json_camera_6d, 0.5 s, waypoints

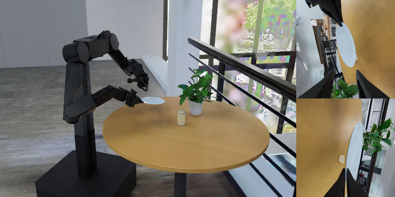R -38 20 1853, 77 29 57, 41 -91 -10, 2. L -12 -72 1983, 32 67 -67, -14 73 67, 39. Camera 797, 0 -94 -34
{"right": {"position": [-0.038, 0.020, 1.853], "rotation": [-0.486, -0.305, 0.819, 0.406, -0.909, -0.098], "gripper": 0.002}, "left": {"position": [-0.012, -0.072, 1.983], "rotation": [-0.937, 0.122, -0.326, -0.139, 0.729, 0.671], "gripper": 0.039}}

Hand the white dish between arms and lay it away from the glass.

{"right": {"position": [-0.038, -0.002, 1.852], "rotation": [-0.500, -0.296, 0.814, 0.358, -0.926, -0.117], "gripper": 0.000}, "left": {"position": [-0.012, -0.073, 1.983], "rotation": [-0.937, 0.120, -0.327, -0.140, 0.730, 0.669], "gripper": 0.038}}
